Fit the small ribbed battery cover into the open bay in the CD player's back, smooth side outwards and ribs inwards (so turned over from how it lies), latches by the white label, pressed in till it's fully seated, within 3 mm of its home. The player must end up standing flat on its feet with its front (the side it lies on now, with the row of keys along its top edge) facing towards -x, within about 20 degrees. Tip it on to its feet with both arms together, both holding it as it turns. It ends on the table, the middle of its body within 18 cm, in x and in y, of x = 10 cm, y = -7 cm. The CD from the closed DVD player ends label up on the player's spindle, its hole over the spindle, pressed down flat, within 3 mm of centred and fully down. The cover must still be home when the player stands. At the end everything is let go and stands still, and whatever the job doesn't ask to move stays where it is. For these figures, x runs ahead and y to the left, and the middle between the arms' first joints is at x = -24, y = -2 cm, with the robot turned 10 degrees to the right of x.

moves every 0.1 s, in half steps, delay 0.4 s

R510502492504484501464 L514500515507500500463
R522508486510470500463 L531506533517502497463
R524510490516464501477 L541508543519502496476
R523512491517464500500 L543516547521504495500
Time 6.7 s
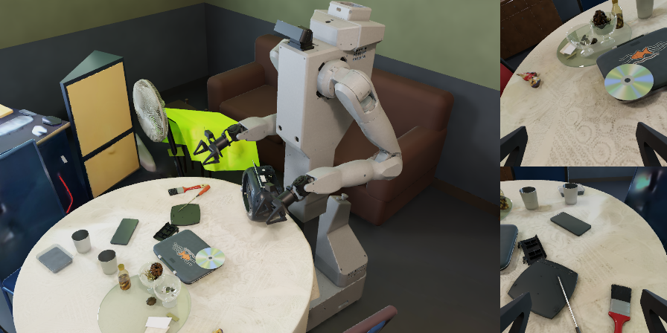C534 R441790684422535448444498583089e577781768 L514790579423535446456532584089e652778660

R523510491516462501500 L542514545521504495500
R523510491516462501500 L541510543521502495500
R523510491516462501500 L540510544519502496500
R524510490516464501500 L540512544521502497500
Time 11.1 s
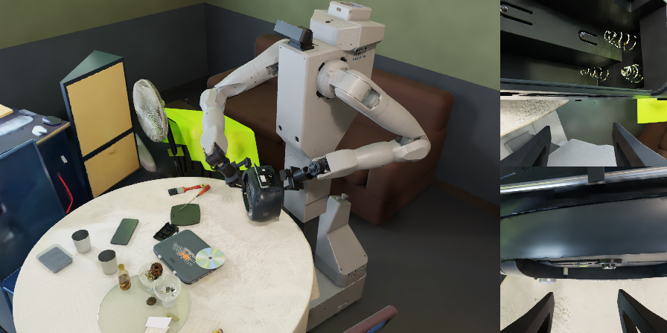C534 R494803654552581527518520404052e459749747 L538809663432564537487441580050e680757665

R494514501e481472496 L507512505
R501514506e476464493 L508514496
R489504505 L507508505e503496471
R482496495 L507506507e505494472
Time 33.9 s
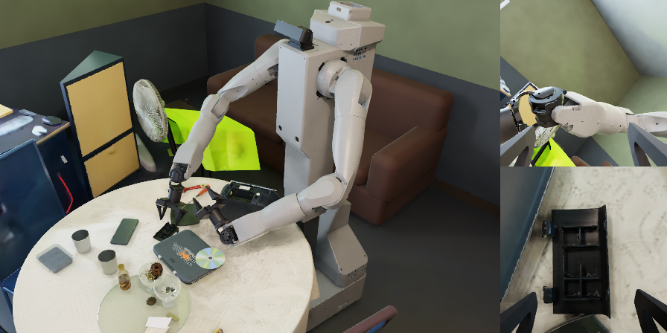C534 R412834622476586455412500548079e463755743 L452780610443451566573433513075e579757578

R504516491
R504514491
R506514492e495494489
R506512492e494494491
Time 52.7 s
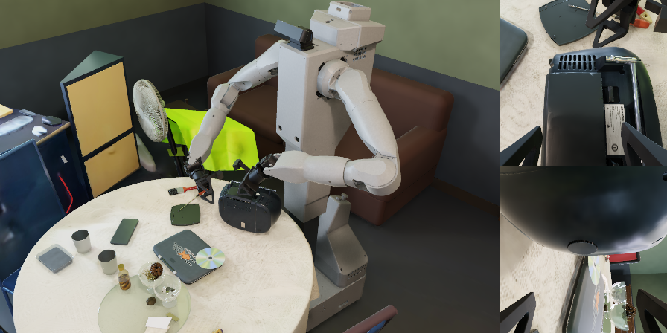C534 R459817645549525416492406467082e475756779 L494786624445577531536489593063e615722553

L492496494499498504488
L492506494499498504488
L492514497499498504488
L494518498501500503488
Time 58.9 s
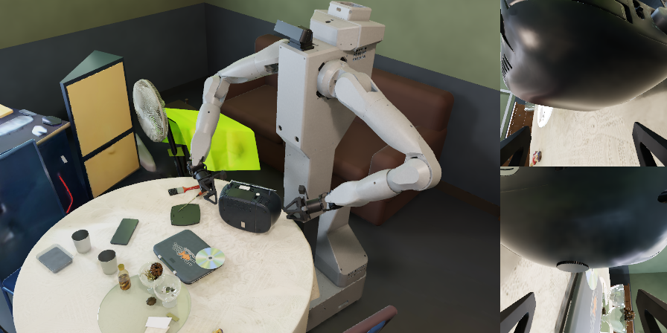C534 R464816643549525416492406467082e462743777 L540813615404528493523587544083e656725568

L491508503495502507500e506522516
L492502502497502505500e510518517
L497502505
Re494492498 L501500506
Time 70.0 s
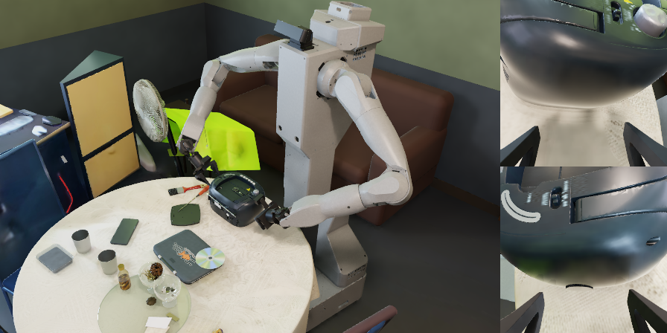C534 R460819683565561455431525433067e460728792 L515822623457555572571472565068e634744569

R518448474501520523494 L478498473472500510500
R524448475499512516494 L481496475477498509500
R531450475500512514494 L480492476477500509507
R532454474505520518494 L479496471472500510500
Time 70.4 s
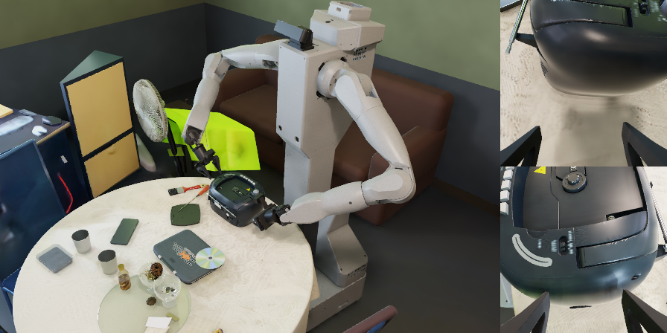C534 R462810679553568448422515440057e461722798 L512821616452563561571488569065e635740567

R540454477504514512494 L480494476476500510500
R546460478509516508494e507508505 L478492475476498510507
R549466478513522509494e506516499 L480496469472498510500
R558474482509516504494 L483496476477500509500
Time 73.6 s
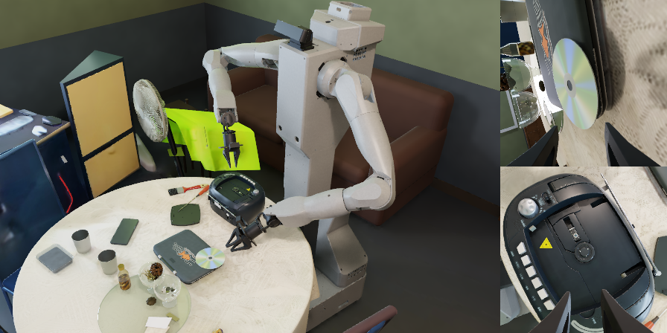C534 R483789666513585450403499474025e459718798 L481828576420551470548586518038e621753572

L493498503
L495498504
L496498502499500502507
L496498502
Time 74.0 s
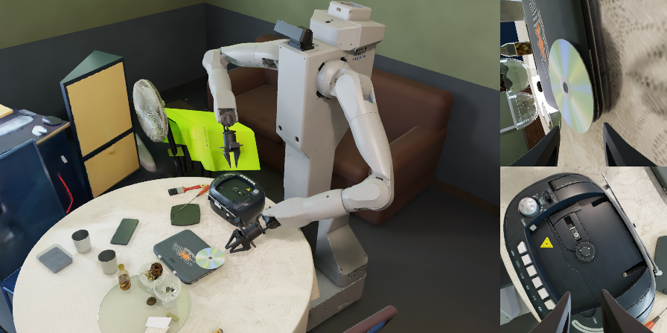C534 R483789666513586450403499474025e459718798 L480829576420551469548586518035e620754573

L496498502
L499500502500500500507
hold
hold
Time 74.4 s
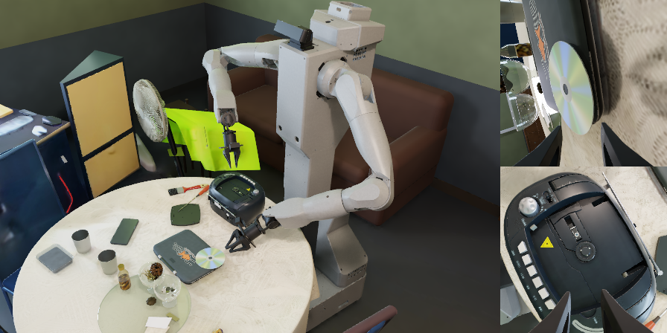C534 R484789666513586450403499474025e459718797 L480829576419551470548586518031e620754573

L500500500500500500507
hold
hold
L500500500500500500507
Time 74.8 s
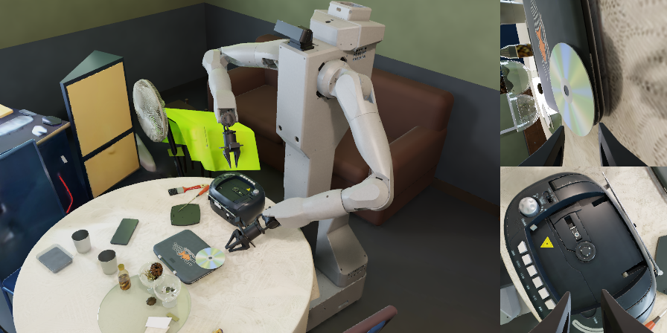C534 R484789666513586450403499474025e459718797 L480829577419551470548586518027e620754573

hold
hold
L500500500500500500514
hold
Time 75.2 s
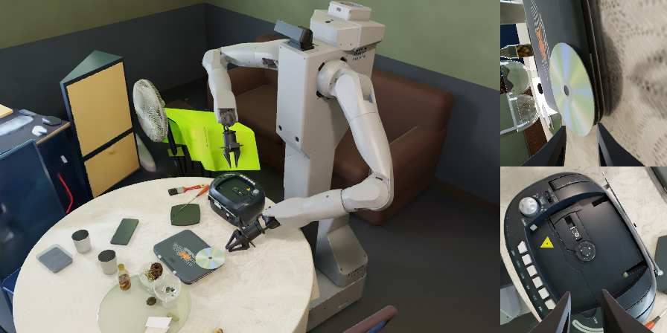C534 R484789666513586450403499474025e459718797 L480829577419551470548586518024e620754573

L500500500500500500494
L500500500500500500494
L500500500500500500494
hold
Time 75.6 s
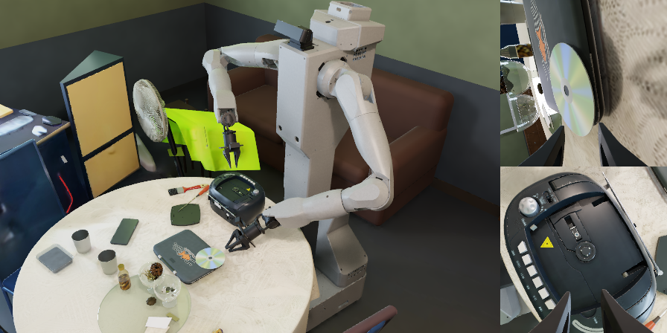C534 R484789666513586450403499474025e459718797 L480829577419551470548586518031e620754573

hold
hold
hold
L489508495
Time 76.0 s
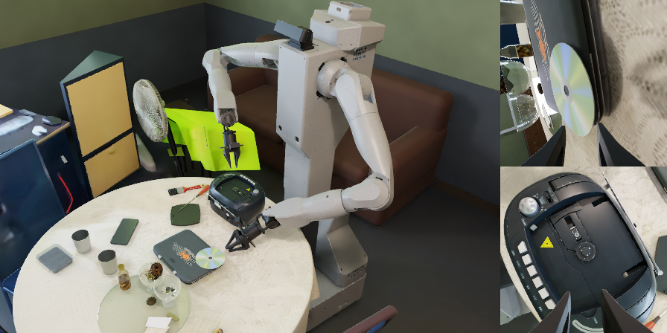C534 R484789666513586450403499474025e459718797 L480829577419551470548586518025e620754573

L480514491
L477514491
L479508495
L488504499
L489504498
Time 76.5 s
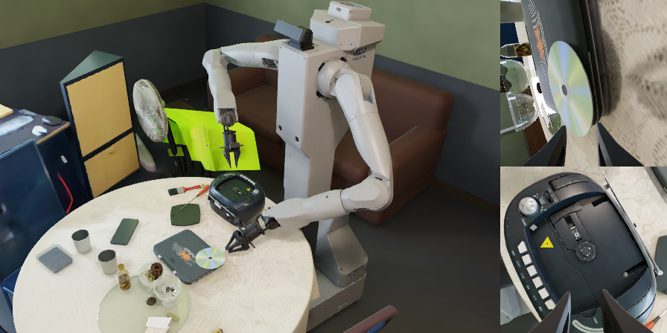C534 R484789666513586450403499474025e459718797 L479830576420551470548586518024e619755573

L488504497
L486506495
L485504497
L487504498
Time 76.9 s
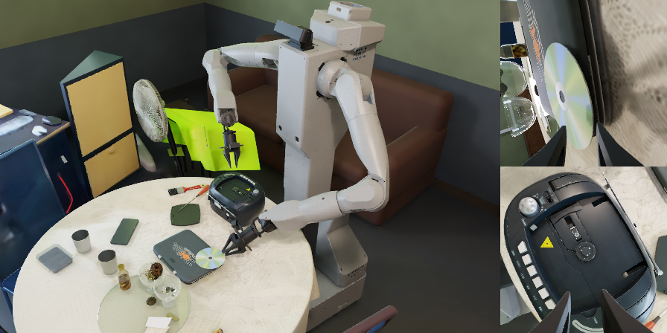C534 R484789666513586450403499474025e459718797 L476832575420551470548586518024e616757575

L491502499
L494500501
hold
hold
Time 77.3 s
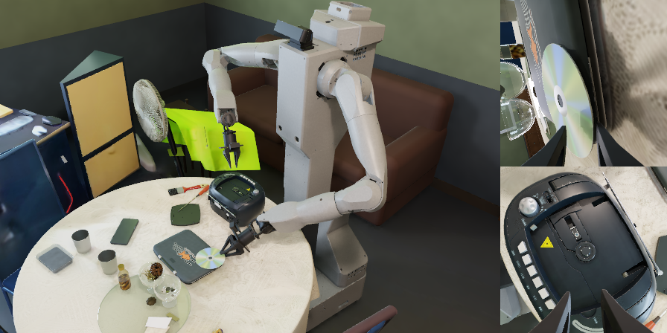C534 R484789666513586450403499474025e459718797 L474834574420551470548586518024e614757575

hold
L501500503500500500495
L502502504500500500495
L504492505496500509492
L504480505494500520492
L505476503493500522492
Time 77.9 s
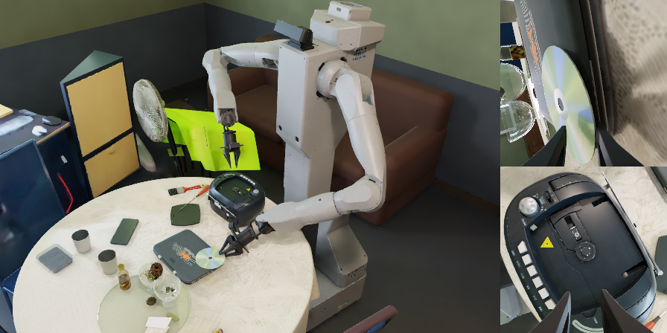C534 R484789666513586450403499474025e459718797 L473834574419551470548586518023e613758575

L504478501493498522495
L500478500492500519495
L500482500493500517495
L501490503499500509500
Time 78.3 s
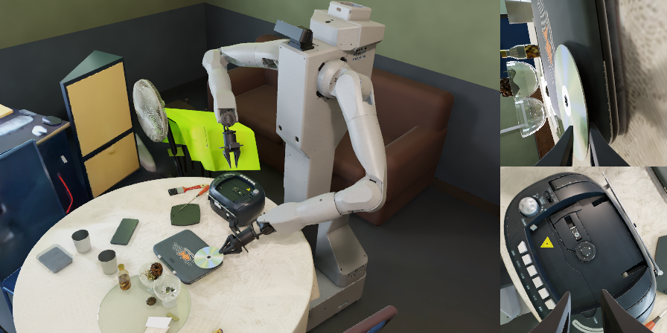C534 R484789666513586450403499474025e459718797 L473831574415542468539591515012e615759576

L500494500
hold
L501496498
hold
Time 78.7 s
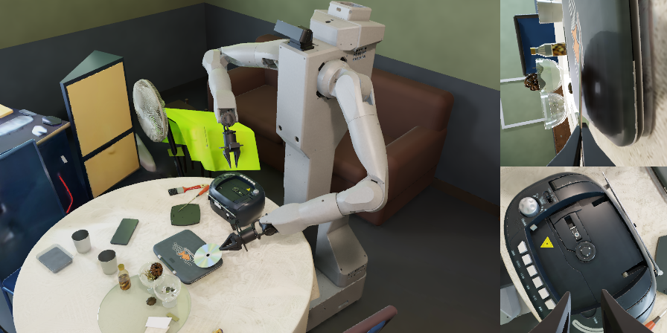C534 R484789666513586450403499474025e459718797 L472825574410529466527596510001e616760578

hold
hold
hold
hold
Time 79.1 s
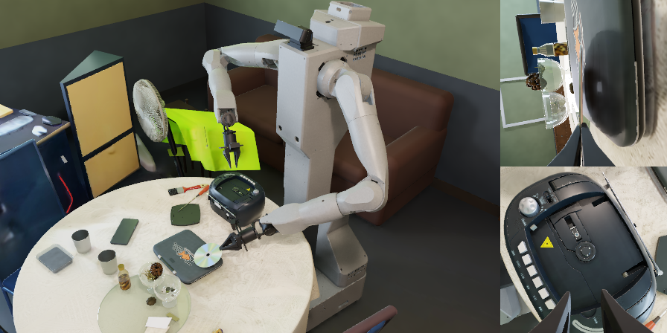C534 R484789666513586450403499474025e459718797 L472825574410528466526596510001e617760578

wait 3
L502478501516500501500
L504456501533498501500
L507438497537498503500
L510442492535498502500
L511446495536500500500
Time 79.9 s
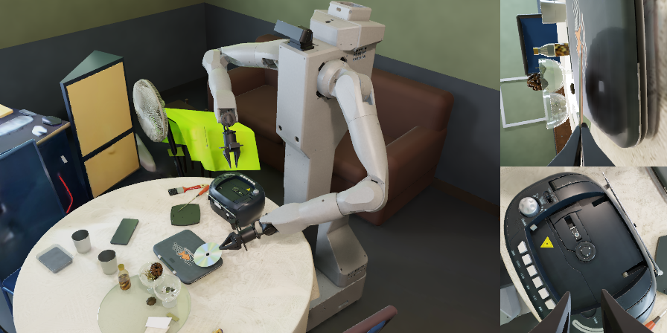C534 R484789666513586450403499474025e459718797 L472825574410529467526596513001e617760578

L512450501538500502500
L513456506538498502500
L514462512539498500500
L514468522539500500500
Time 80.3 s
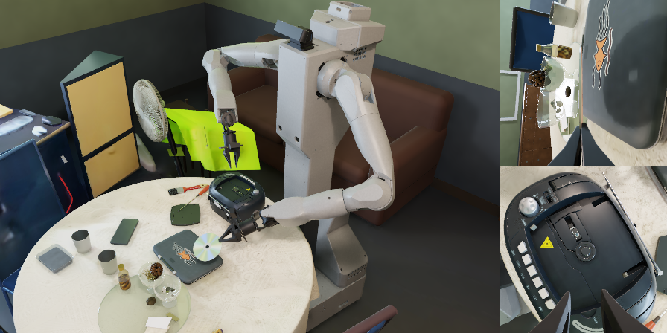C534 R484789666513586450403499474025e459718797 L472813574410536475524589539001e622756575

L514472526538500502500
L515476527538498502500e525500510
L516480530538498502500e524504511
L515482535539500500500
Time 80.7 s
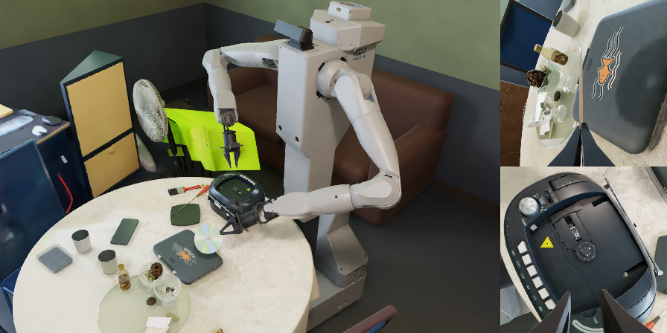C534 R484789666513586450403499474025e459718797 L474804576410541485523574563001e627752573

L514484536539500500500
L515480532539498500500
L513478531537498499500
L514482536538498497500
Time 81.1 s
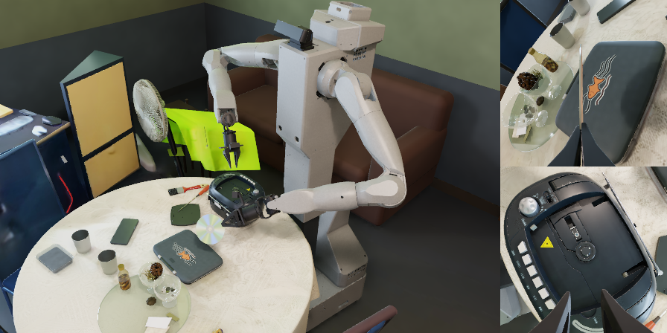C534 R484789666513586450403499474025e459718797 L475797581409542496521554581001e631751574

L515484539538498497500
L517486543538498494500
L516490545537498492500
L515490549537498492500
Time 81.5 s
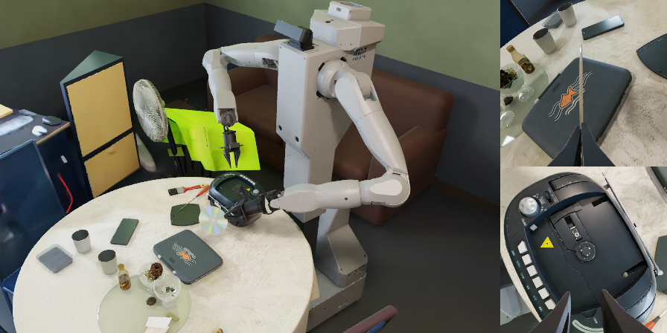C534 R484789666513586450403499474025e459718797 L478793588409542507521529594001e634751575

L515490549538496490500e512520525
L514492553538496487500e510526528
L513496562538498487500
L514498565538498487500
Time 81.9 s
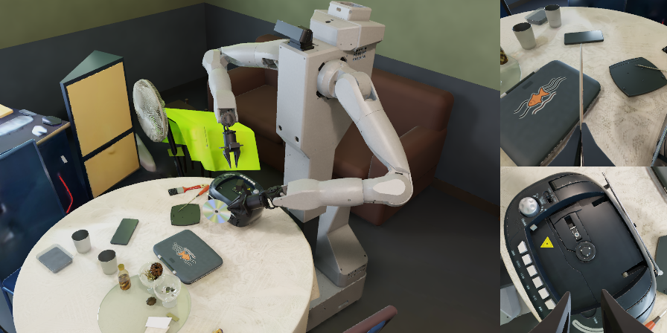C534 R484789666513586450403499474025e459718797 L481789596411542517520501598001e636752577

L514498561537498484500
L514496558536498483500
L514498561536498483500
L514498561536498483500
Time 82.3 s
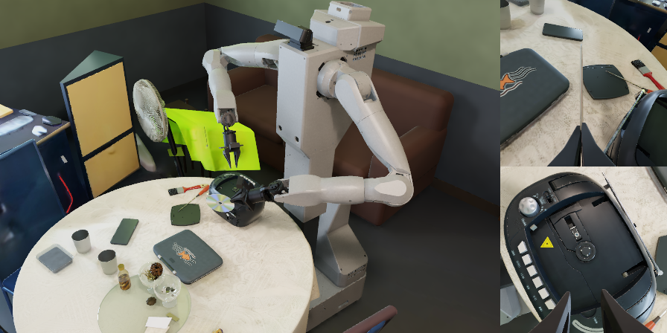C534 R484789666513586450403499474025e459718797 L484787606414544527516473595001e638756581

L515500563536498483500
L515500563536498483500e501532542
L514500565536498483500
L514500565537498482500
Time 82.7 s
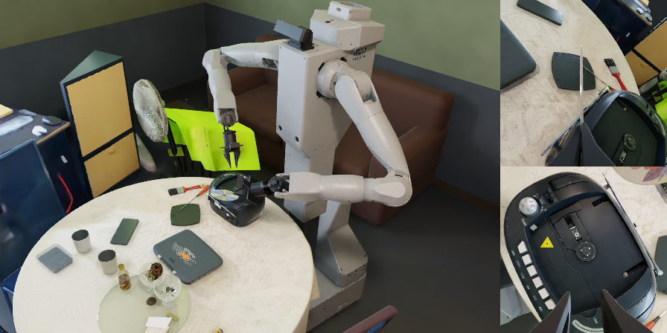C534 R484789666513586450403499474025e459718797 L487787617419545537510448585001e639760586

L512500564537498482500
L512508557534498482500e498512518
L511516551534498482500e499506509
L510530538531498483500
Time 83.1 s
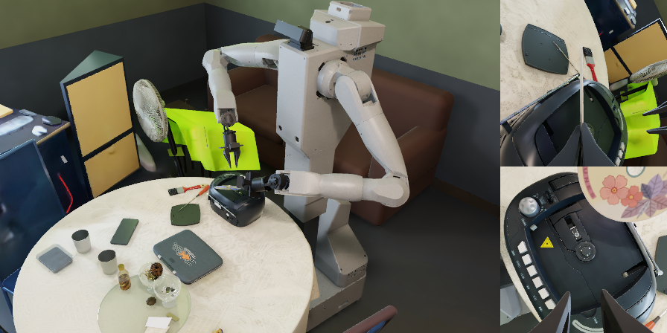C534 R484789666513586450403499474025e459718797 L490786629424545547500427569001e639765592

L505536518526496486500
L503534517522498489500
L505528521518500491500e498498496
L505522518515500493500e496494485
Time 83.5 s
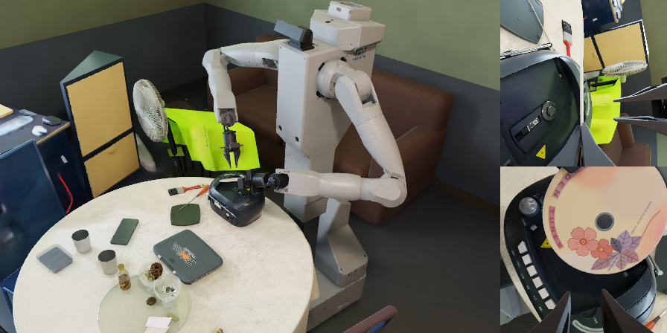C534 R484789666513586450403499474025e459718797 L493788642429540558489413547001e639768597

L503516507509500494500
L498512492506498495500
L498512499508498496500
L501516506508498496500
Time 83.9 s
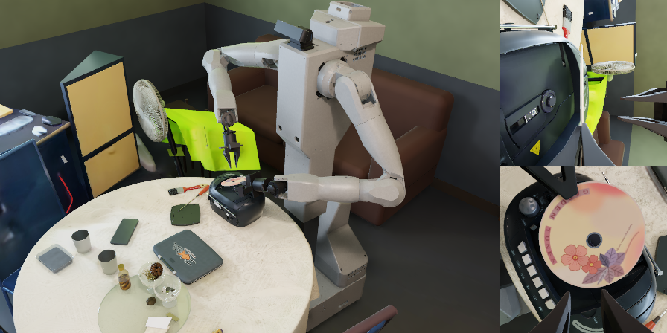C534 R484789666513586450403499474025e459718797 L494794646432536564482407533001e639770599

L503516507508500496500e495494487
L500508507507500497500e494490481
L500506500
L494500484
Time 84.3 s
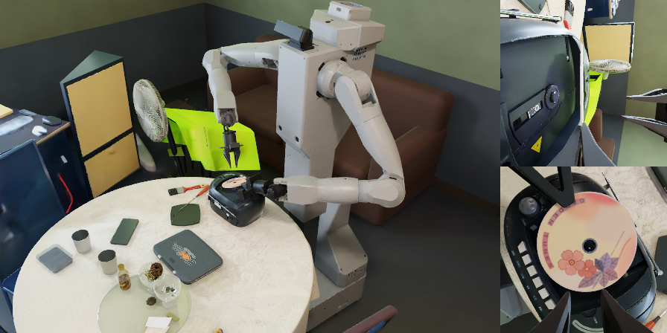C534 R484789666513586450403499474025e459718797 L494796645432535565478407528001e638769598

L497500491
hold
hold
hold
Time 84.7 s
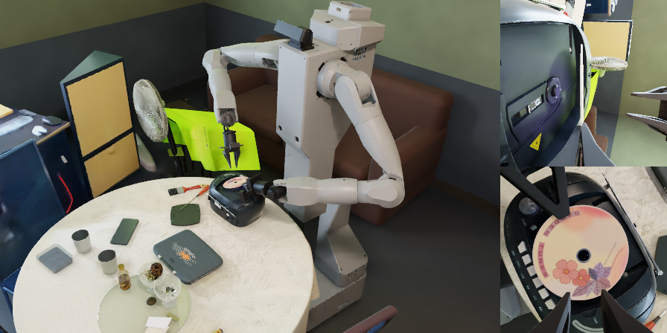C534 R484789666513586450403499474025e459718797 L494798648433534566476406524001e638769597

L505514493501500498500
L511524488502498497500
L511528491
L507520497502500501500
L503512502500500500510e498494489
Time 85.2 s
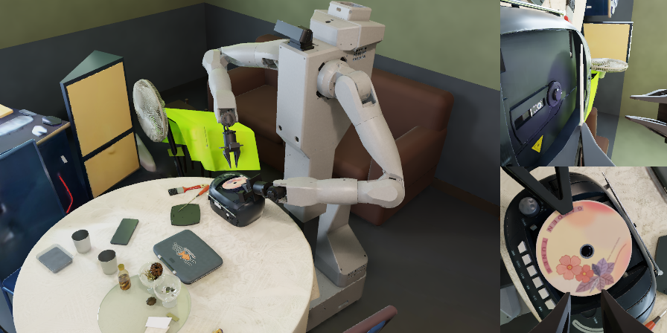C534 R484789666513586450403499474025e459718797 L494798647433533566477406524001e638768597

L502506504498500496510e494492484
L502502501487502487512
L493494493479500481507
L492494497476502479500
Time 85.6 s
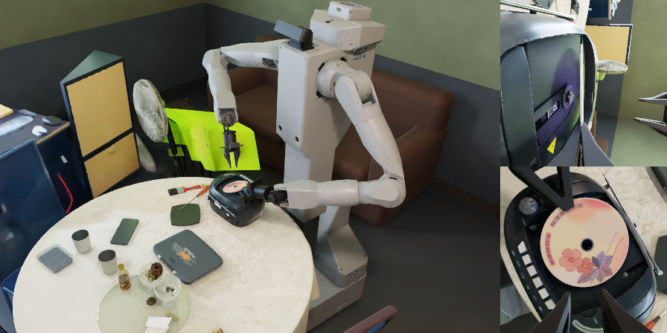C534 R484789666513586450403499474025e459718797 L495802645432533566476406523002e638768596

L496498502477502480500
L501492498488502489500
L506482492
L516478487500500500539e520492499
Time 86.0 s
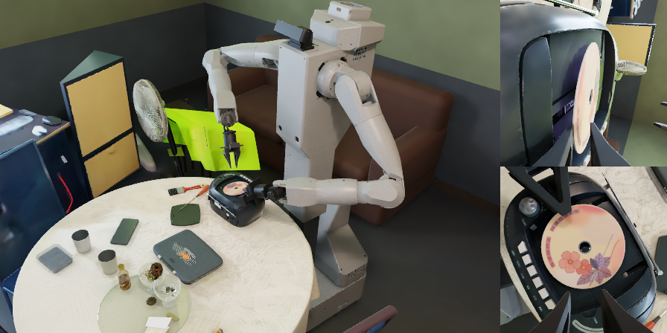C534 R484789666513586450403499474025e459718797 L496805645437548562465412532014e637767593

L523476477498500499539e527486496
L535462473500500500525
L546452471501502498506
L549446461
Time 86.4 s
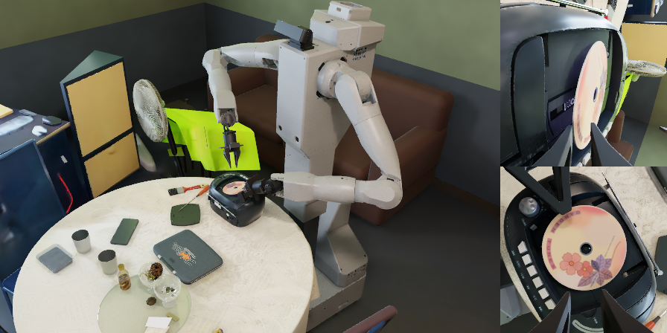C534 R484789666513586450403499474025e459718797 L496803644441556558459417539021e635766591

L547444457
L530470477e528470483
L515494496e513494502
L507508512
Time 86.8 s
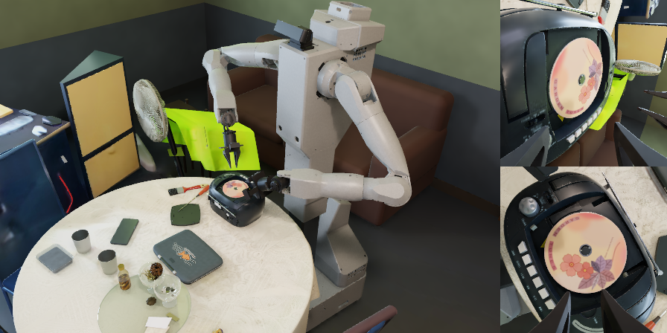C534 R484789666513586450403499474025e459718797 L502794638441555559459417537052e641760587

L504504512
L502502504
L501500503
hold
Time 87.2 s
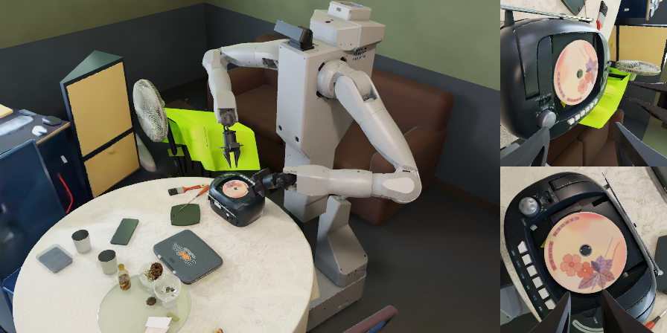C534 R484789666513586450403499474025e459718797 L507787633441557557459418539052e646753582

R504522483501500496500
R507544466502500494500
R509554458503498492500
R516548462501498491500
R513536470500500493500
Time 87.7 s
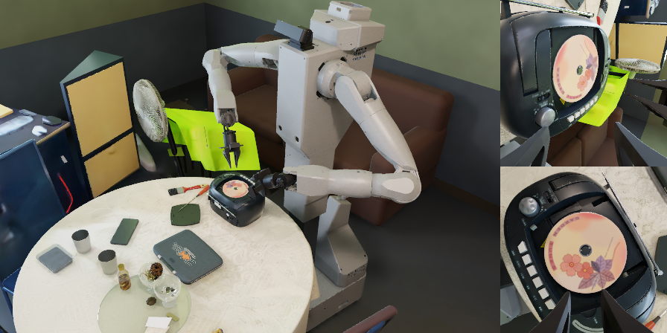C534 R483790666513586450403499474025e459718797 L507788634441556558459417539052e646754583

R507522483
R505518489
R505518486
R505520486501498498500
